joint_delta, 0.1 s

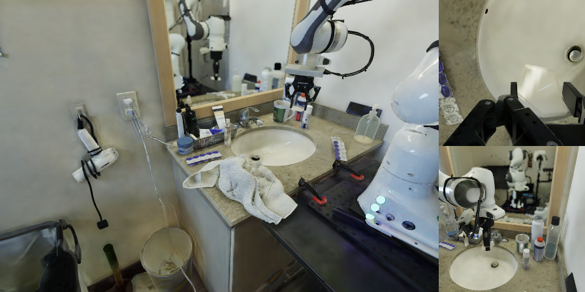R joints -9 -2 -9 -141 2 138 43, 445 -136 176, -3 4 -100, 90 44 -1, 54. Camera -104 622 498, 72 -46 -51, -54 -84 0

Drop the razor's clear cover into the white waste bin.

R518479524481472516574460
